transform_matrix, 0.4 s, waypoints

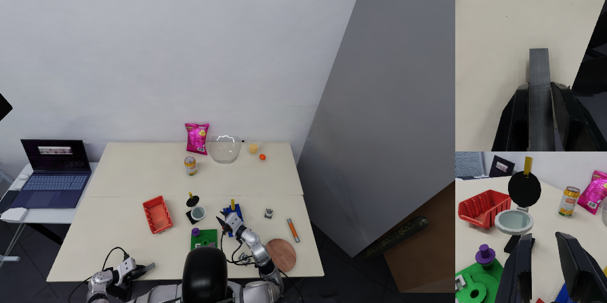R 314 -28 183, 66 74 -16, 75 -64 13, 22. L 143 299 33, 34 -71 -61, -89 -45 3, 20. Camera -107 -39 1089, 65 -2 -76, -2 -100 2
right matrix: 0.005 0.755 0.656 0.314 0.205 -0.643 0.738 -0.028 0.979 0.131 -0.158 0.183; gripper: 0.022
left matrix: 0.295 -0.894 0.338 0.143 -0.538 -0.447 -0.715 0.299 0.790 0.029 -0.613 0.033; gripper: 0.020

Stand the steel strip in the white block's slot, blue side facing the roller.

right matrix: -0.351 0.825 0.442 0.277 0.385 -0.303 0.872 -0.028 0.853 0.476 -0.211 0.168; gripper: 0.025
left matrix: 0.494 -0.804 0.331 0.207 -0.182 -0.469 -0.865 0.197 0.850 0.367 -0.378 0.074; gripper: 0.000
